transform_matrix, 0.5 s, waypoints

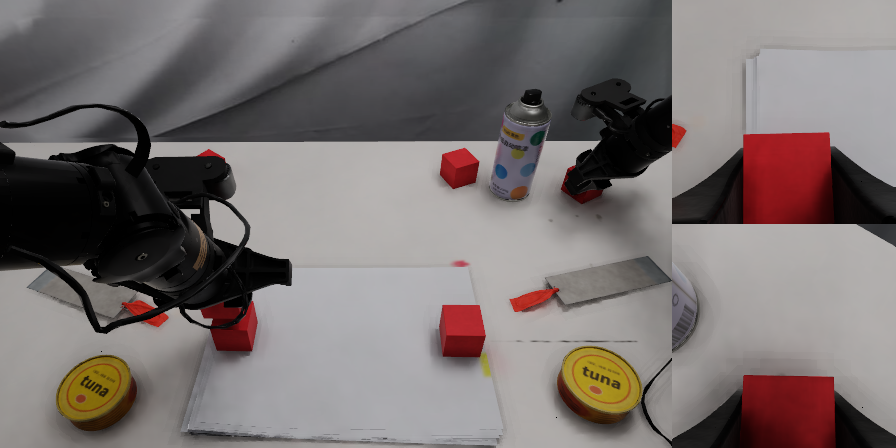R 582 -348 24, 41 23 -88, 48 -87 0, 39. L 336 125 96, 48 -2 -88, -3 -100 0, 40. Camera 10 -13 488, 73 4 -69, 1 -100 -4
right matrix: 0.772 0.485 0.411 0.582 0.427 -0.875 0.229 -0.348 0.471 -0.002 -0.882 0.024; gripper: 0.039
left matrix: 0.880 -0.026 0.475 0.336 -0.021 -1.000 -0.015 0.125 0.475 0.003 -0.880 0.096; gripper: 0.040

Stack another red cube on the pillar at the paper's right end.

right matrix: 0.890 0.307 0.338 0.522 0.275 -0.951 0.141 -0.304 0.364 -0.033 -0.931 0.084; gripper: 0.000
left matrix: 0.881 -0.027 0.471 0.336 -0.022 -1.000 -0.016 0.124 0.472 0.004 -0.882 0.077; gripper: 0.000
